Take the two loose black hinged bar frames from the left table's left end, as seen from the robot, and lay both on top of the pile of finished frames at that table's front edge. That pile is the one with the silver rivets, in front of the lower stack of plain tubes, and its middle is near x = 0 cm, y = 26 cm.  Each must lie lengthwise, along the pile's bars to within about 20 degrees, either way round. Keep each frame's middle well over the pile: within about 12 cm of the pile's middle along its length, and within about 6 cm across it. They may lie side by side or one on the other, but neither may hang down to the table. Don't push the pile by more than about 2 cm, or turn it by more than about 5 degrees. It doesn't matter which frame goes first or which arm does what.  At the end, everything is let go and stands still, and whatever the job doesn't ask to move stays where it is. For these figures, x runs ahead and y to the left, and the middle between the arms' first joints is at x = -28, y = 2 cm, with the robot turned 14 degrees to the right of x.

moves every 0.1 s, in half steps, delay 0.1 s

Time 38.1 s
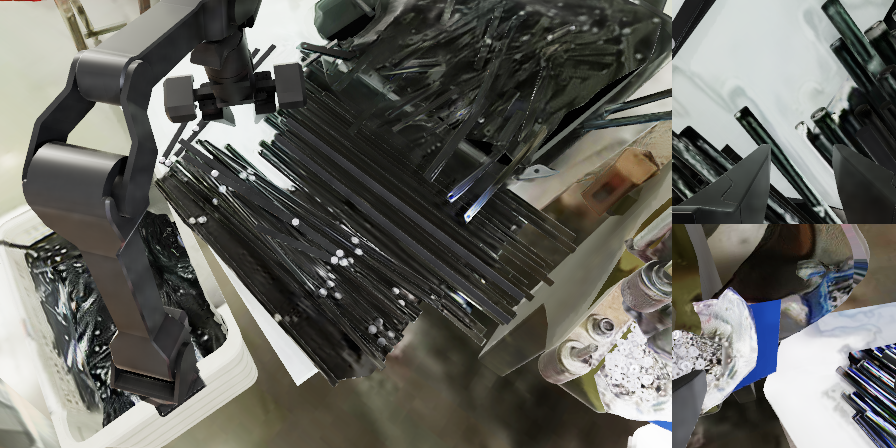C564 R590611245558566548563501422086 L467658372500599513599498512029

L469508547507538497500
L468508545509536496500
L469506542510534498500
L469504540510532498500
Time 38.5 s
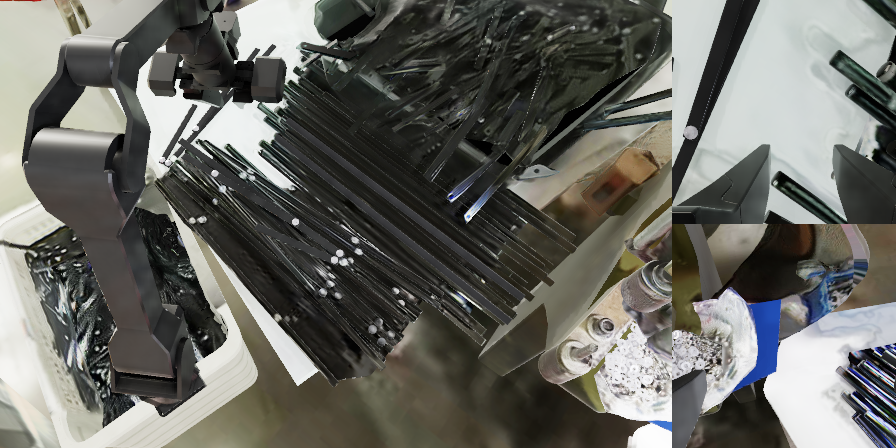C564 R590611245558566548563501422086 L461660381508598518599494487029

L467504537511530500500
L470504532511528500500
L472504528509524501500
L475506523507522501500
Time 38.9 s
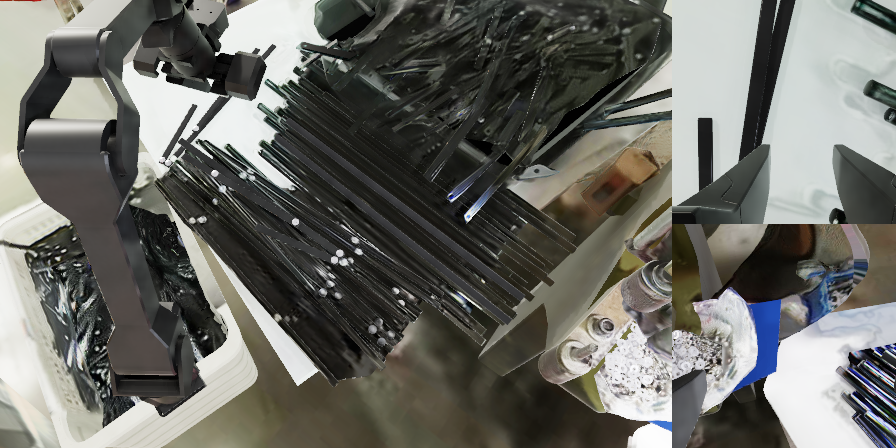C564 R590611245558566548563501422086 L455661388513597523594495468029

L478502522507518501500
L483504516506514500500
L487502510504510500500
L494502507503506501500
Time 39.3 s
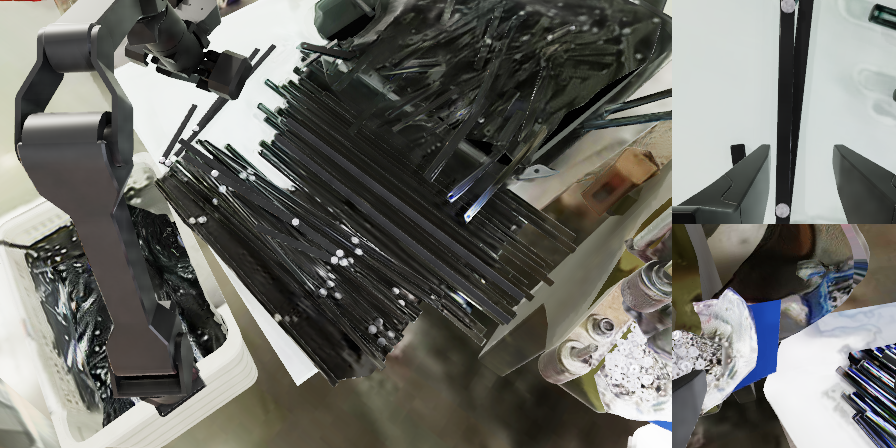C564 R590611245558566548563501422086 L451662392516595525590497457029

L497500503
hold
hold
hold
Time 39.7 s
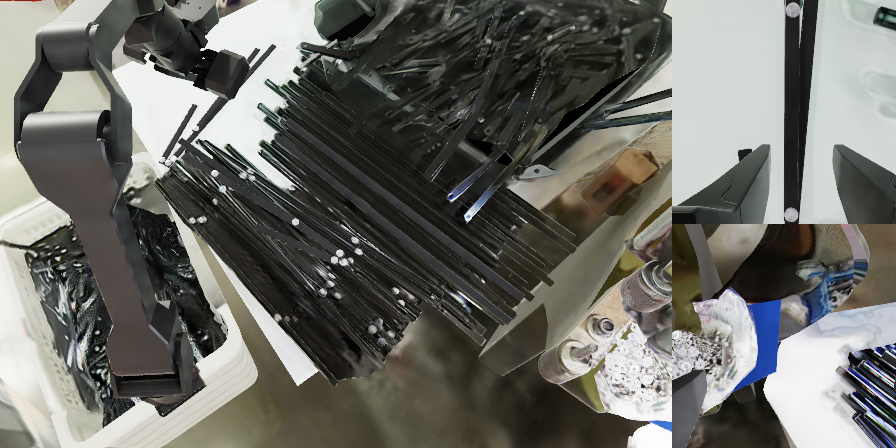C564 R590611245558566548563501422086 L451662393516595526589497455029

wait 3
L503512501
L501522504
L501526504
L502524506
L503514503
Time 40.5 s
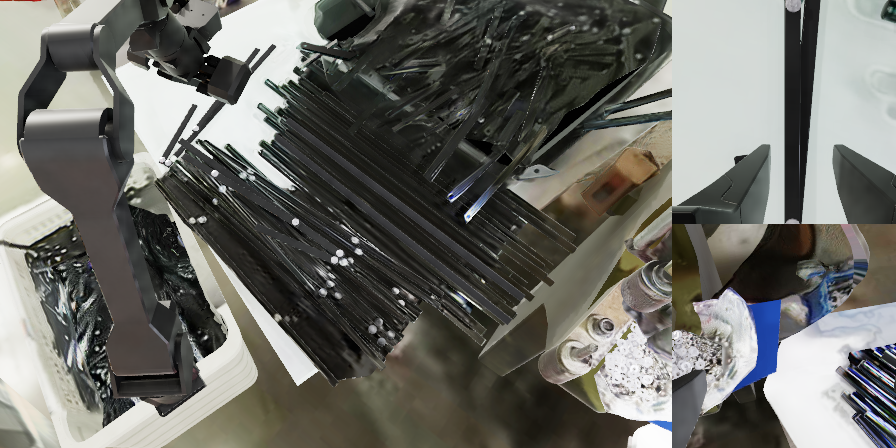C564 R590611245558566548563501422086 L451666393516595526589497455029

L503514501
L501516502
L501516504
L501514504
